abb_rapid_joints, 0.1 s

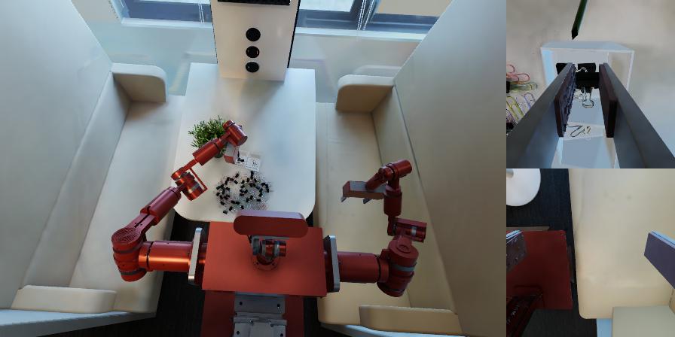R joints 141 -57 -100 -101 50 140 25, 331 -419 90, 4 0 -100, -2 -100 0, 94. L joints -145 -105 140 -52 -29 92 -129, 549 132 56, 13 -6 -99, 98 -16 14, 18. Camera -105 40 1201, 46 0 -89, 5 -100 2
T_ROB_R: MoveAbsJ [140.8,-57.2,-100.3,-101.5,49.6,140.2,24.8], vmax, fine, tool0;
T_ROB_R: g_MoveTo 94.0;
T_ROB_L: MoveAbsJ [-145.1,-105.3,140.2,-51.5,-29.1,91.6,-128.7], vmax, fine, tool0;
T_ROB_L: g_MoveTo 17.6;

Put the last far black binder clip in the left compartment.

T_ROB_L: MoveAbsJ [-144.8,-106.0,140.8,-48.3,-29.0,89.2,-127.7], vmax, fine, tool0;
T_ROB_L: g_MoveTo 0.0;
